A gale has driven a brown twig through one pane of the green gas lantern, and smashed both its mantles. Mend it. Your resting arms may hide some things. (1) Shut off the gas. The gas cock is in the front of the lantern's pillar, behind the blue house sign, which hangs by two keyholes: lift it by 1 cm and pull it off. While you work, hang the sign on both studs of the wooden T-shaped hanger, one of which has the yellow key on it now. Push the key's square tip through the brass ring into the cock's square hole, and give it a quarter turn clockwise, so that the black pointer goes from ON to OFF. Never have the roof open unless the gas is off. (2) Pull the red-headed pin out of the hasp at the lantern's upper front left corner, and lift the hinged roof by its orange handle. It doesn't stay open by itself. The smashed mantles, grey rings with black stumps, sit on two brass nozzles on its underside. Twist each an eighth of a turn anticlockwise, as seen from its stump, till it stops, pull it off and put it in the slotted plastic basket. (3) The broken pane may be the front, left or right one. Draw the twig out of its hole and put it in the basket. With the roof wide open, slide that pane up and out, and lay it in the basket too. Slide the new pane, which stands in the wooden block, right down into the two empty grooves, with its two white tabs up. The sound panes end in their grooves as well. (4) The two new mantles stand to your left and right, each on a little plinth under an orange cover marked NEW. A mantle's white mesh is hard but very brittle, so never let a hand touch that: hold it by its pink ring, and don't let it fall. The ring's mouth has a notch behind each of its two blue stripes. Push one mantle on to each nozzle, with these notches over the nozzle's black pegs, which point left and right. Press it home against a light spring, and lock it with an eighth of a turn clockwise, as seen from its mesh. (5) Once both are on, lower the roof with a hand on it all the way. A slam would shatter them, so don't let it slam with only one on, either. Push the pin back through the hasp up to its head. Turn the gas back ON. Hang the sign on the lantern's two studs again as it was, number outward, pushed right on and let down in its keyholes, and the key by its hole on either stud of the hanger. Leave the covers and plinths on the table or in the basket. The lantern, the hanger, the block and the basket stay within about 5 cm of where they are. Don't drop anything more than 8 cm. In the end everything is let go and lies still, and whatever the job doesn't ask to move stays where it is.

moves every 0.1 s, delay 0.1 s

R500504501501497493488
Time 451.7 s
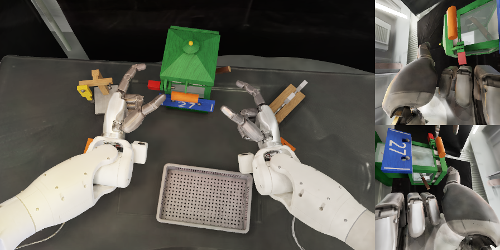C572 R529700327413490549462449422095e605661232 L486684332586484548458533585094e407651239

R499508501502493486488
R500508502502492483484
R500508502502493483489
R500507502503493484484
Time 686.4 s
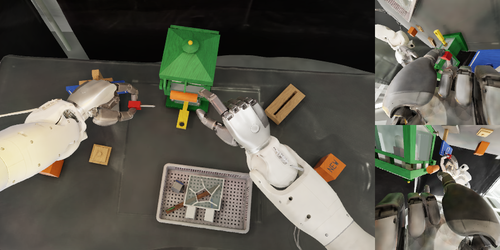C572 R514684322429531563492586449042e598676223 L469702327566575503500496600014e419611253

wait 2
L502494508501502501490e501501501
L504481525503506504490e503503502
L503472536503507507490e504504503
L499477530502504507490e503504502
L499490513501502503490e501502501
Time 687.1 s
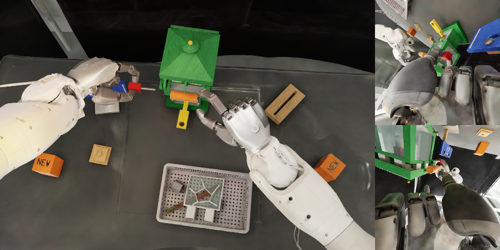C572 R514684322429531563492586449042e598676223 L470694338561579501507493599014e420612253

L500499502
hold
hold
hold
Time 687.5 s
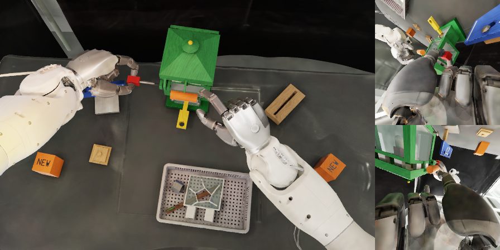C572 R514684322429531563492586449042e598676223 L469692340560580501508492599014e420613254

L505500498
L509500497499500500490
L506499498
L506499499
L508500499
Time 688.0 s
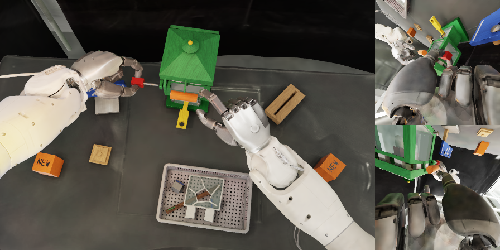C572 R514684322429531563492586449042e598676223 L472693339560580500509493599014e421612254

L508500499e496503499
L507499499e495504498
L505501499
L506500499
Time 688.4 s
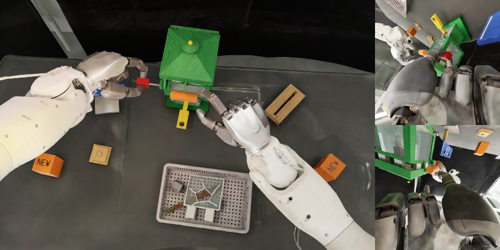C572 R514684322429531563492586449042e598676223 L475692339560580500509493599014e420613254

L506500499
L505500499
L505500499
L505500499
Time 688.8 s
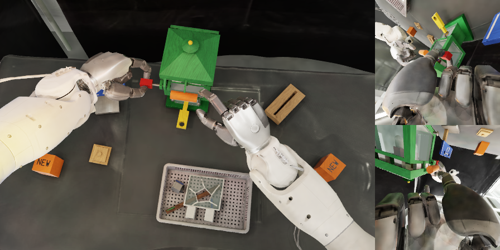C572 R514684322429531563492586449042e598676223 L478692338560580500508493599014e421613254

L504500499
L503500500
L504500500e497504499
L503500499e496504499
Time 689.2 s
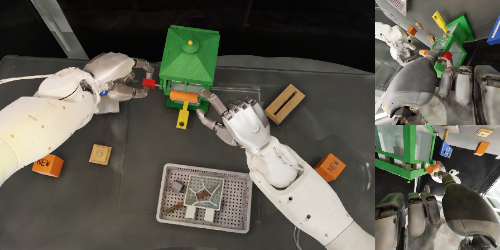C572 R514684322429531563492586449042e598676223 L479692338560580500509493599014e421613254

L501501499
L502500500
L503500500
L503500499
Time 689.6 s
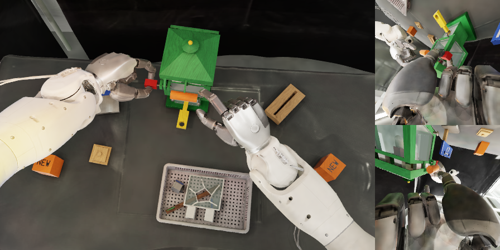C572 R514684322429531563492586449042e598676223 L480692338560580500509493599014e421613254

L504500499
L504500499
L504500499
L503500500
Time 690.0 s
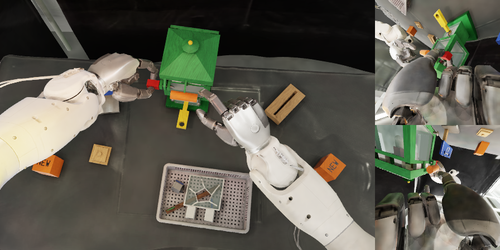C572 R514684322429531563492586449042e598676223 L482692338560580500508493599014e421613254

hold
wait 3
L501500499500500500524
L501500499500500500524
L501500499500500500518
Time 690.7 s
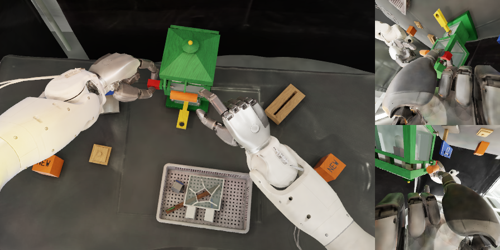C572 R514684322429531563492586449042e598676223 L482693337560580500508493599023e421613254

hold
hold
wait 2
L496495501
L493490500
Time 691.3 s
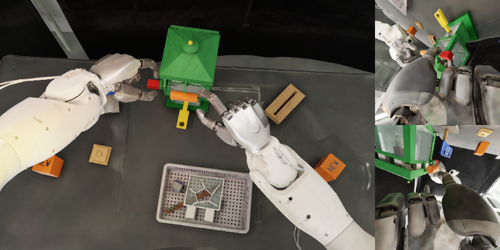C572 R514684322429531563492586449042e598676223 L482692337560580500508493599033e421613254

L495492500
L494492500
L492490499
L494493500
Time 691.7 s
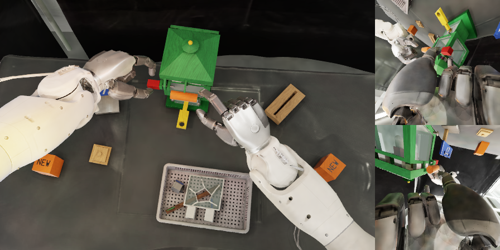C572 R514684322429531563492586449042e598676223 L479688337560580501508493599033e419611253

L498498500
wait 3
Re500500500
R500499500499500502500e500501500
R500498500497500504500e499501499
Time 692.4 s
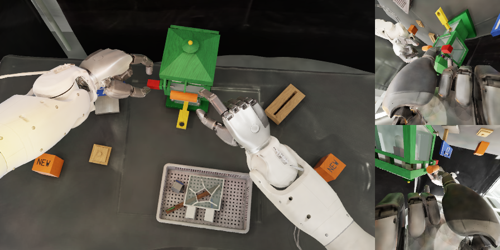C572 R514684322429531563492586449042e598676223 L478687337560580501508493599033e419610252

R500497500496500506500e499502499
R500496500495501507500e498503498
R499495500494501509500e497503498
R500495501493501511500e497504498
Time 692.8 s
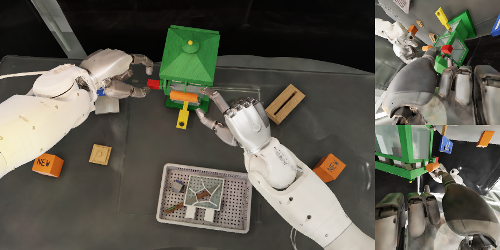C572 R514683322427529562485582444042e598677223 L478687337560580501508493599033e419610252

R500494501492501513500e497504498
R501494500491500515500e496505497
R501494501490500516500e496505496
R501495501489501516500e496505496
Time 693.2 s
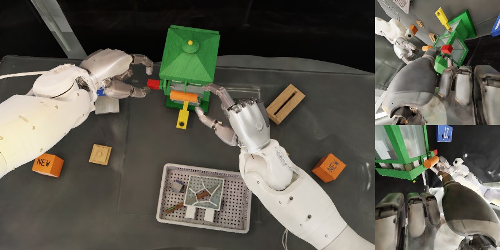C572 R514681322422521559467567434042e596679221 L478687337560580501508493599033e419610252

R502496501488501518500e496506495
R503497501487501519500e496506495
R503497501486500520500e495506494
R504498501486500521500e495507494
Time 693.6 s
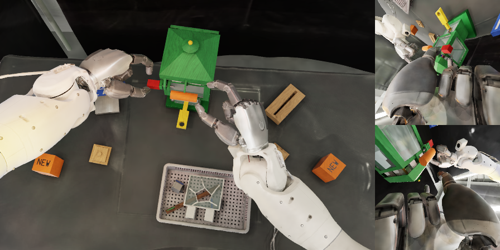C572 R515679323419510557451542423042e594681219 L478687337560580501508493599033e419610252

R504500500486500522500e495507494
R504501501485500523500e495507494
R504502501484500523500e494507493
R503504500484500523500e494507493
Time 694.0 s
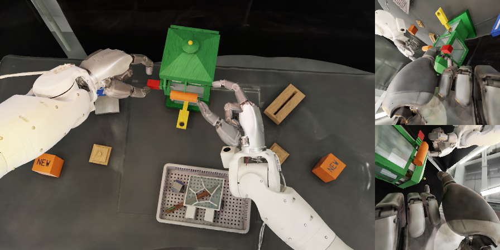C572 R516680323418496557443505418042e592684217 L478687337560580501508493599033e419610252

R503506499484500524500e494507493
R503506499484500525500e494507492
R503507498484500525500e494507492
R502509497484499525500e494506491
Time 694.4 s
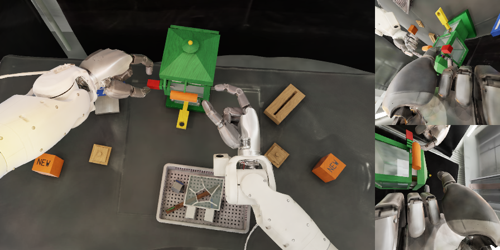C572 R517682322422481560449465422042e590687213 L478687337560580501508493599033e419610252

R501510497484499525500e494506491
R500510496484500525500e493506492
R498510495484500525500e493506491
R498511494484499525500e494506491
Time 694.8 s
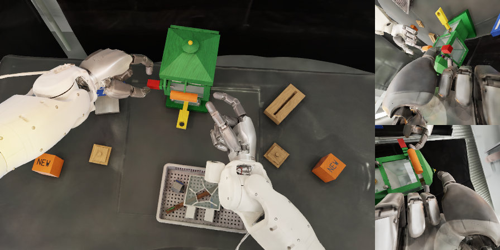C572 R517686320431469566469430435042e587690210 L478687337560580501508493599033e419610252

R497511494485499524500e494505491
R496510493485499524500e494505491
R495509492485499524500e494505491
R495509492486500523500e494504491
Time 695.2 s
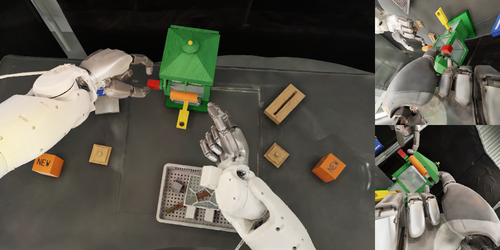C572 R515690317443462573500411454042e585692206 L478687337560580501508493599033e419610252

R494508492486500522500e494504492
R494507492487499521500e494504491
R494506491488499521500e495504491
R493506491488499520500e495503492
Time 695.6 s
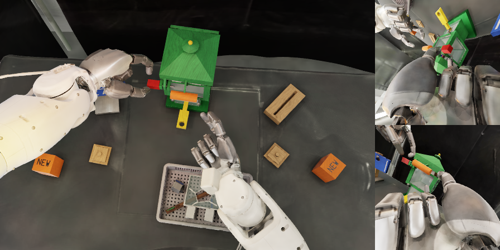C572 R513692313455462581530408474042e582694202 L478687337560580501508493599033e419610252

R493505492488499518500e495503493
R493503492489499517500e495503493
R494503492491500516500e496502493
R494502492491500515500e497502494
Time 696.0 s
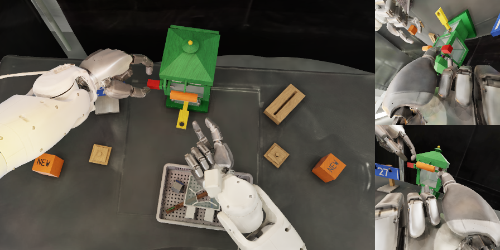C572 R510694310464465587555417489042e580695199 L478687337560580501508493599033e419610252

R495501493492499513500e497502494
R495501494493499511500e497502495
R495501495494500510500e497501496
R497500496495500509500e498501496
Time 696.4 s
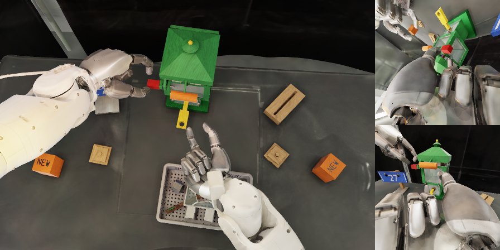C572 R508694307469469590569428499042e579695197 L478687337560580501508493599033e419610252

R498500497496500507500e498501497
R498500497497500505500e499501498
Re499500499
Re500500499
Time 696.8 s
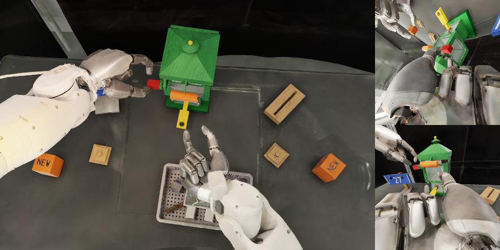C572 R507694306472472592576435503042e579696196 L478687337560580501508493599033e419610252

hold
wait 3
R500506505497500503500e497501503
R498521516488499511500e487502509
R494534525479499522500e475504515
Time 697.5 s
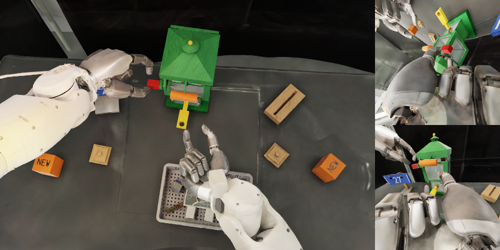C572 R507697308473475593579438506042e577696197 L478687337560580501508493599033e419610252

R488536528474499531500e468503519
R483529525475499535500e466501521
R482517519480499532500e471499518
R487508511487499521500e481499512
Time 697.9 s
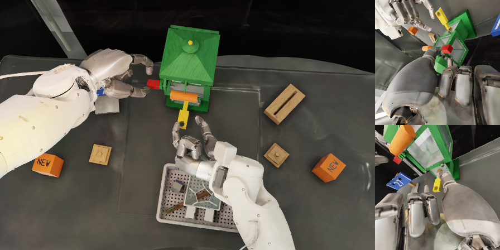C572 R503710319477499597596484522042e565697204 L478687337560580501508493599033e419610252

R494502504495500508500e492499505
R498500501
hold
hold
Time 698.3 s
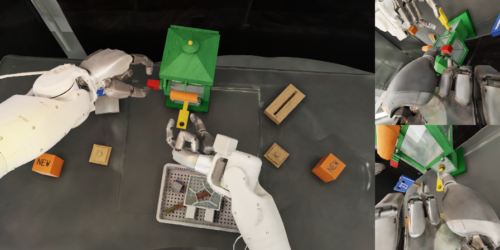C572 R501711321477504597597498523043e561697206 L478687337560580501508493599033e419610252

hold
R499504502
R498508503501500501500
R499506503e513497508
R500506503e516496510
R503508504
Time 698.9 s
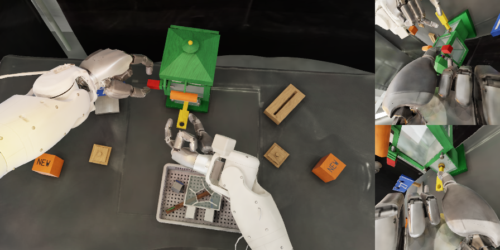C572 R500714322477503597597499523043e564696208 L478687337560580501508493599033e419610252

R502507504
R501506504
R500505503
R500504503e509496508
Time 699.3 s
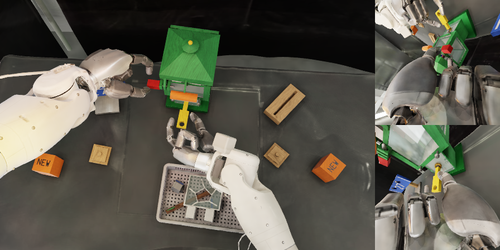C572 R500717323477503597597498523043e566695211 L478687337560580501508493599033e419610252

R501504503e510496508
R503505503
R500504502
R500503502
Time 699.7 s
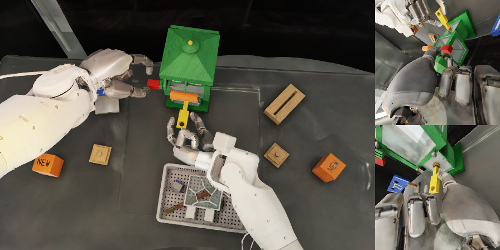C572 R501718324477503597597498523043e568694213 L478687337560580501508493599033e419610252

R500502502
R500502502
R500503502
R501503502
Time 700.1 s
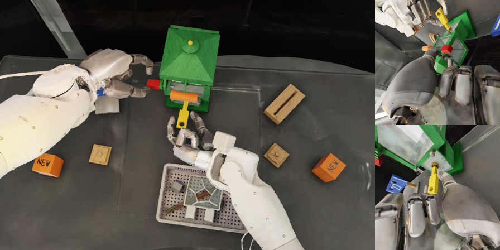C572 R501720325477503597597498523043e567694214 L478687337560580501508493599033e419610252

R500502501
R500501500500500500466
R500500500500500500466e505498503
R500500500500500501484e505498503
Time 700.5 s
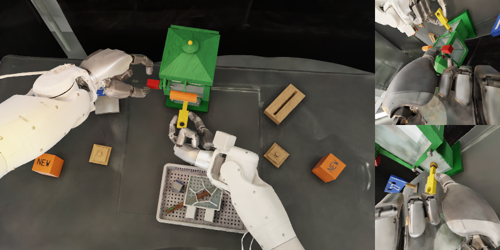C572 R501720326477503597597498523027e568693215 L478687337560580501508493599033e419610252

R499500499500499500485
R499499499500499500485
R500498500501498492490
R500496500502496485490
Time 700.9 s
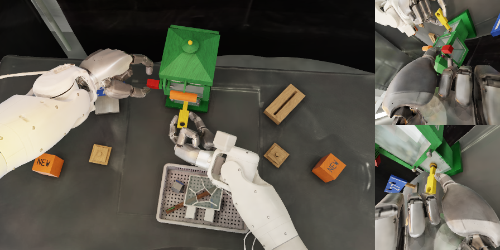C572 R501721326477503597597496523027e569693216 L478687337560580501508493599033e419610252

R500495500504495483490
R499495500505495484490
R498496500507495484490
R498497500508494484490
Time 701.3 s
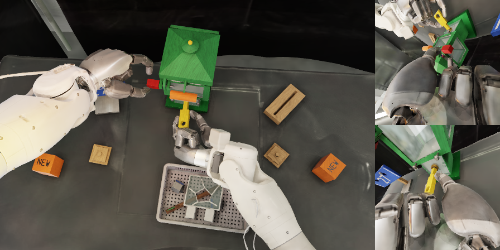C572 R502720326472504596591470528027e572691218 L478687337560580501508493599033e419610252

R498498499508493485490
R498498499508492485490
R498499500507492485490
R498499500506491486490
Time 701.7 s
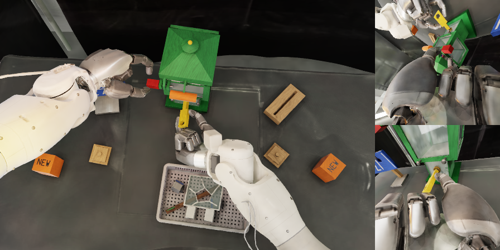C572 R501720326463500593578446531027e576689222 L478687337560580501508493599033e419610252

R498499499506490485490e514486516
R498499499505490485490e514484517
R499499499503491485490
R499499499501493484490
